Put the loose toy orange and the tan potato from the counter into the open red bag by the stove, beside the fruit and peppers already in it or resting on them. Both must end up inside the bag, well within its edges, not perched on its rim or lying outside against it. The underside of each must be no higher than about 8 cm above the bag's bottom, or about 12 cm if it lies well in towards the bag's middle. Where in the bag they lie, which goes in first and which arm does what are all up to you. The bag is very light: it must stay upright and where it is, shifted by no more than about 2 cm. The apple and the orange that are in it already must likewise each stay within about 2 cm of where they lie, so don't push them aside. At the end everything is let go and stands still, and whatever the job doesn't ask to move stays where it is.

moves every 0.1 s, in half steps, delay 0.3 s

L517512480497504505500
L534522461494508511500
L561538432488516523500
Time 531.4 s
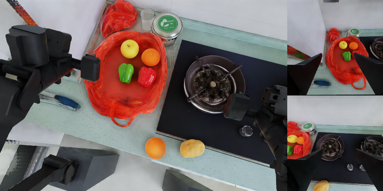C573 R577621285520566573597499475087 L455619321523564573595501469086

L573550414480522533500
L583556403475534539500
L583558403471538541500
L583558403466544543500
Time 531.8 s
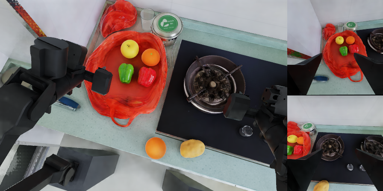C573 R577621285520566573597499475087 L464625311522571567592509461086

L582558401464548542500
L584556402462552537500
L584560402463556532500
L584562404464552526500
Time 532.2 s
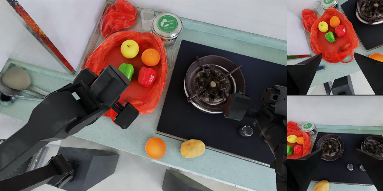C573 R577621285520566573597499475087 L480636291514588545572522434086

L583566403464550522500
L575564413469542515500
L568564423474536511500
L555552439483524507500
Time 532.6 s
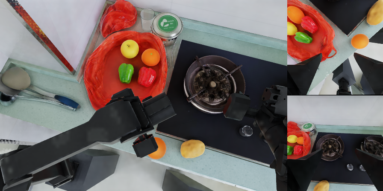C573 R577621285520566573597499475087 L497649271505598517538514408086

L540544453489514503500
L521522477495506502500
L508508493
hold
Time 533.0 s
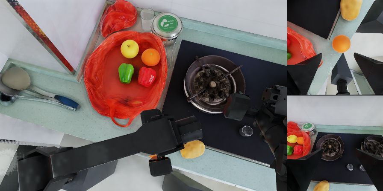C573 R577621285520566573597499475087 L509661256499600500516500401086

hold
hold
hold
L502524496
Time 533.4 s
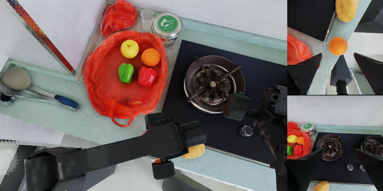C573 R577621285520566573597499475087 L510663254498600499514499401086

L506550494
L504572493
L503576495
L499564497
L499550497
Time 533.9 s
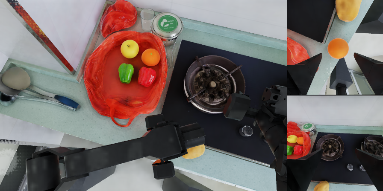C573 R577621285520566573597499475087 L511669254499600499515499401086

L500524500
L499510497
hold
hold
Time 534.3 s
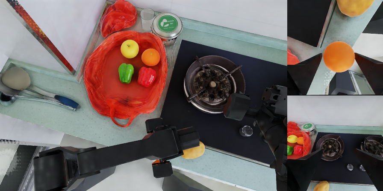C573 R577621285520566573597499475087 L511680254499600499515499401086

hold
hold
L498500499500500500460
L498500499500500500460
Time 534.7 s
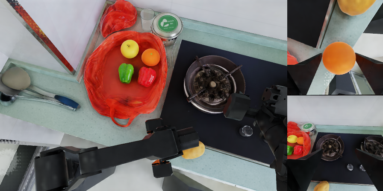C573 R577621285520566573597499475087 L511681253498600499515499401086

L500500500501500498460
L500500500500500500460
L500500500500500500460
L501500503500500500460
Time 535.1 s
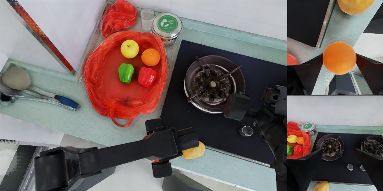C573 R577621285520566573597499475087 L511681253498600499515499401071

L500476500
L500450500
L498414504501502498490
L496394507
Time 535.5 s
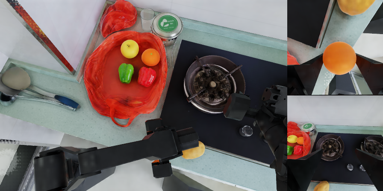C573 R577621285520566573597499475087 L511680253499600499515499401071

L485400533503504499490
L474418554503506499490
L461452586505506498490
L451472605505508498490
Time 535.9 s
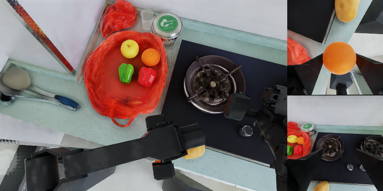C573 R577621285520566573597499475087 L511664254499600499514499401071

L445492618505510498490
L444498620505510498490
L443500617505510498490
L445498618505510498490
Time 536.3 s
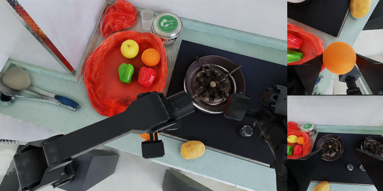C573 R577621285520566573597499475087 L503655272500600501509501400071

L445500618507510499490
L445500618507512499490
L444504620505510498490
L444506620505510498490
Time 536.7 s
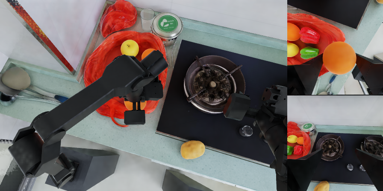C573 R577621285520566573597499475087 L492655296502600505502505400071

L445512618505510498490
L446516616505508498490
L451518605504506500490
L454518596504506500490
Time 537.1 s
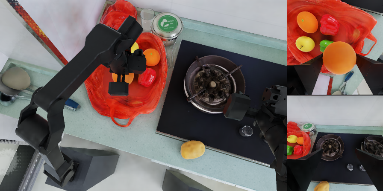C573 R577621285520566573597499475087 L480656320504600509495509401071

L465518574
L471516559
L485506533
L495502509
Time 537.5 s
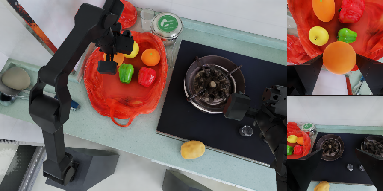C573 R577621285520566573597499475087 L471660340505599511490512401071

hold
hold
hold
hold
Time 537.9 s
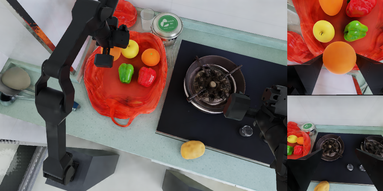C573 R577621285520566573597499475087 L468662346505599511489512401071

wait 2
L496528503494502503490
L495558504486502504490
L495572504486500506490
L496572503486500506490
L497558501489500503490
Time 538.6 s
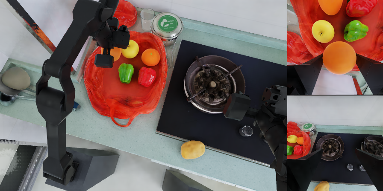C573 R577621285520566573597499475087 L468665346504600509489509401071

L500544500492500503490
L500522500
L499506502
hold
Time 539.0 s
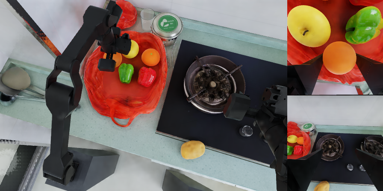C573 R577621285520566573597499475087 L467678346501600499488500401071

hold
hold
hold
L501500498500500500516
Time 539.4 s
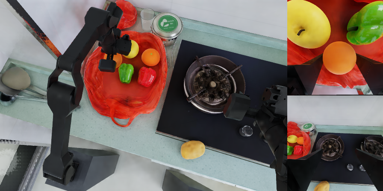C573 R577621285520566573597499475087 L467679346501600499489499401071

L500498500500500500516
L501502498500500500516
L500498500
L498500499
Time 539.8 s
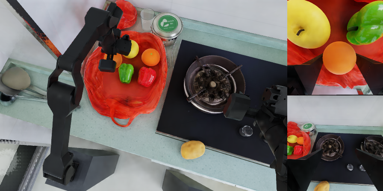C573 R577621285520566573597499475087 L467680346501600498489498401079

hold
hold
hold
L502474501504500497500
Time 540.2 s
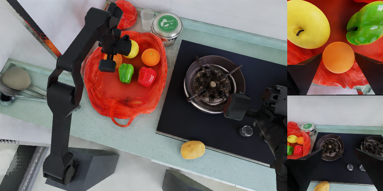C573 R577621285520566573597499475087 L467680346501600499488499401086

L502448501508500497500
L506426489511500497500
L513418475509500496500
L534440441503496495500
L548462413497492494500
L561484394492490489500
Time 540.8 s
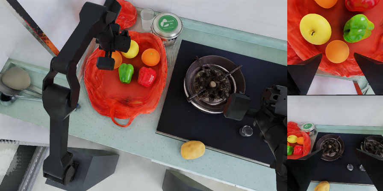C573 R577621285520566573597499475087 L468669345503600504488504401086

L565496390492490489500
L567500386496486486500
L567500386499486486500
L569500387499484481500
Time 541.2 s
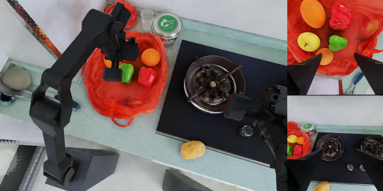C573 R577621285520566573597499475087 L478661327507600502493502400086

L567500386500484479500
L568500384500484479500
L567500386500484479500
L570500390500484479500
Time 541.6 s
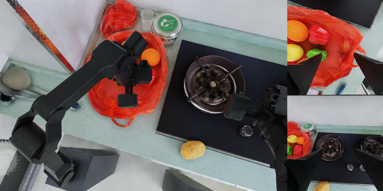C573 R577621285520566573597499475087 L491661304517598502504501400086

L573502392499484481500
L583506399499484481500
L591506405497484480500
L600510417496486482500
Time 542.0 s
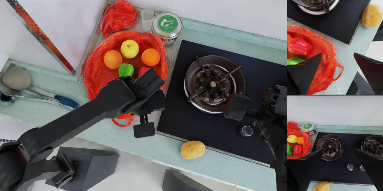C573 R577621285520566573597499475087 L505661281530595505515500401086

L607512425498488483500
L602514439499490486500
L596512447498492487500
L577510461497494492500
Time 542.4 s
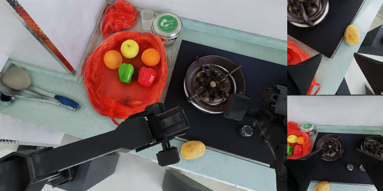C573 R577621285520566573597499475087 L524663263541591507524496403086

L561508471498494495500
L533502486
L510502494
hold
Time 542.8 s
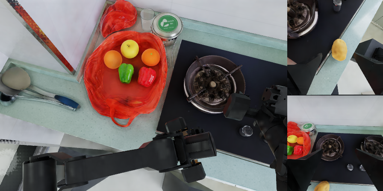C573 R577621285520566573597499475087 L541666253547588508528493404086

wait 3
L504520500502504501500
L509540500504508502500
L511558501501508514500
L510564503498506526500
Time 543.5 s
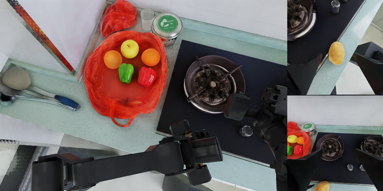C573 R577621285520566573597499475087 L544667251547588508529493405086

L505552503494502537500
L502540501493500544500
L502520501497500528500
L498508499500500509500
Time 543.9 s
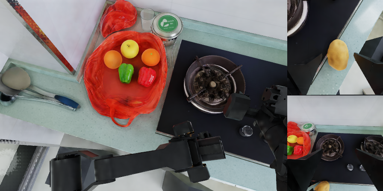C573 R577621285520566573597499475087 L546677252537593507526497403086

hold
hold
hold
hold
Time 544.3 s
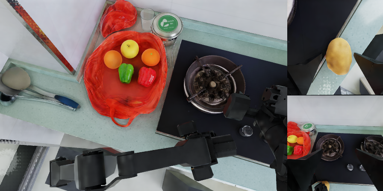C573 R577621285520566573597499475087 L546681252522598504526498403086

hold
L500500500500500500460
L500500500499500502460
L500500500500500500460
L502500501500500500460
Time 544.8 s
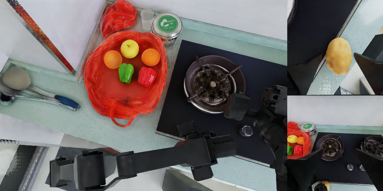C573 R577621285520566573597499475087 L546681252522597504526498403079

L501502503500500500460
L502498501500500500460
L500500500500500500460
L496478498503500472490
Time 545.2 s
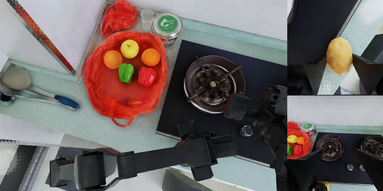C573 R577621285520566573597499475087 L546681252522598504526498403054

L495454497508500446490
L479428505507504456490
L461414513505506482490
L432426539504510509490
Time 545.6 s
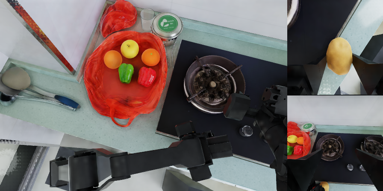C573 R577621285520566573597499475087 L545679252532594506526497403054

L414446556504516522490
L400472578498520533490
L394490584495524536490
L393500591495526527490
